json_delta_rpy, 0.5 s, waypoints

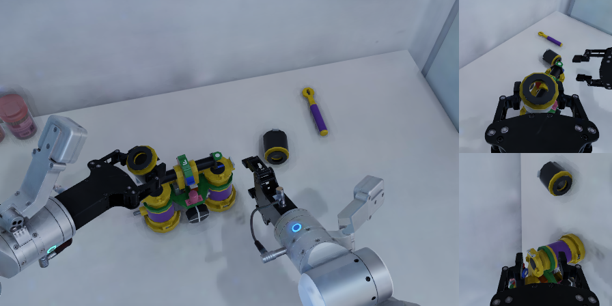R 547 -117 111, 85 15 -50, -49 -9 -87, 48. L 566 41 180, 57 -76 -30, -77 -63 12, 44. Camera 205 -3 744, 53 -12 -84, -21 -98 0

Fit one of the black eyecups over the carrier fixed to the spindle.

{"right": {"rotation": {"roll": 0.0, "pitch": -0.1, "yaw": 0.0}, "grip": 0.71}, "left": {"position": {"x": 1.2, "y": -1.1, "z": -16.1}, "rotation": {"roll": -0.8, "pitch": -0.1, "yaw": 0.1}, "grip": 0.00}}
